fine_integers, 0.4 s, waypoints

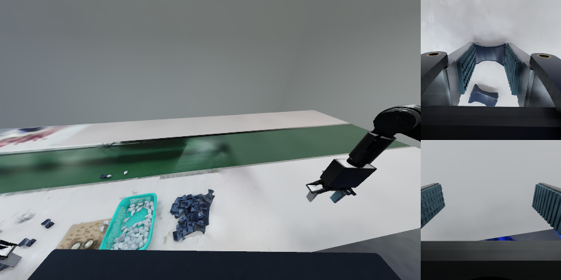R 377 -441 92, 2 1 -100, -4 -100 -1, 84. L 198 672 20, 0 0 -100, -35 94 0, 29. Base. Camera 100 0 559, 84 1 -54, 1 -100 -1
37679,-44081,9229,-31330,570,-253,8440,19779,67240,1974,5653,-30879,-56,2887,0,0,0

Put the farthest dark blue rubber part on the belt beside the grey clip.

37703,-44089,9223,-31329,581,-260,8440,19676,67120,3494,5710,-30840,-26,2375,-3,-1,-3
